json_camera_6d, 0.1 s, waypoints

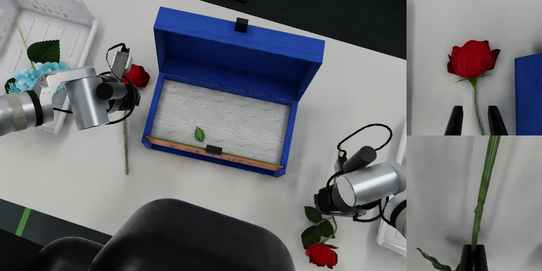R 338 191 1008, -2 37 93, 100 8 0, 4. L -218 -112 1023, 8 -15 99, 97 23 -5, 31. Camera 1071, 0 -19 -98
{"right": {"position": [0.338, 0.191, 1.008], "rotation": [0.074, -0.927, 0.369, 0.997, 0.078, -0.005], "gripper": 0.004}, "left": {"position": [-0.218, -0.112, 1.023], "rotation": [0.221, -0.962, -0.162, 0.972, 0.231, -0.046], "gripper": 0.031}}

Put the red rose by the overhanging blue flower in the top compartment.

{"right": {"position": [0.341, 0.183, 0.980], "rotation": [0.081, -0.928, 0.364, 0.996, 0.084, -0.006], "gripper": 0.000}, "left": {"position": [-0.218, -0.111, 1.022], "rotation": [0.227, -0.961, -0.160, 0.971, 0.236, -0.036], "gripper": 0.030}}
